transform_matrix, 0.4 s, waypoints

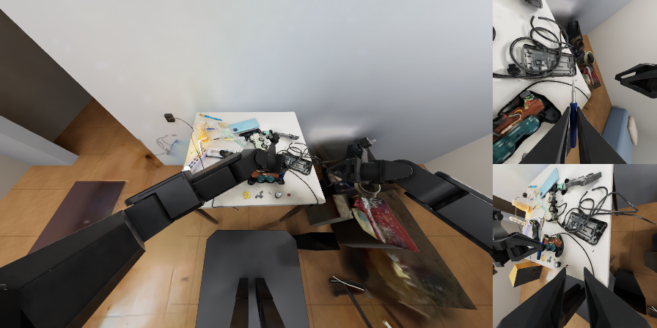R 447 -278 140, 41 55 -73, 11 -82 -56, 27. L 475 -120 110, 13 -77 -63, -44 -61 66, 11. Base. Camera 219 26 583, 50 1 -87, 1 -100 -1
right matrix: 0.907 0.108 0.406 0.447 -0.149 -0.822 0.550 -0.278 0.393 -0.560 -0.730 0.140; gripper: 0.027
left matrix: 0.891 -0.436 0.128 0.475 -0.190 -0.613 -0.767 -0.120 0.413 0.659 -0.629 0.110; gripper: 0.011
base: 0.000 0.000 0.000

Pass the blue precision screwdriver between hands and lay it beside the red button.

right matrix: 0.901 0.143 0.409 0.448 -0.087 -0.866 0.493 -0.325 0.425 -0.480 -0.768 0.140
left matrix: 0.837 -0.541 0.084 0.470 -0.305 -0.588 -0.749 -0.126 0.455 0.601 -0.657 0.108; gripper: 0.005
